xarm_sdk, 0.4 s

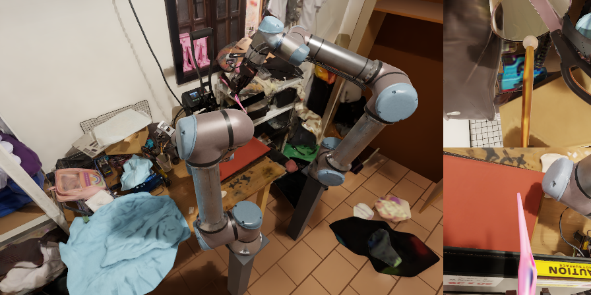R 349 67 490, 33 23 -92, -16 97 18, 21. L 610 332 222, 89 10 -44, -2 99 17, 6. Camera -302 691 1018, 56 -47 -69, -64 -76 0
right.set_servo_cartesian([349.1, 67.3, 490.2, 168.6, 20.8, -174.8])
right.set_gripper_position(204)
left.set_servo_cartesian([610.0, 331.8, 222.3, 158.7, 61.8, 162.3])
left.set_gripper_position(53)

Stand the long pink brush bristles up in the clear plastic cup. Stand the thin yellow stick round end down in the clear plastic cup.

right.set_gripper_position(4)
left.set_servo_cartesian([603.1, 334.2, 185.6, 170.3, 64.5, 170.4])
left.set_gripper_position(4)
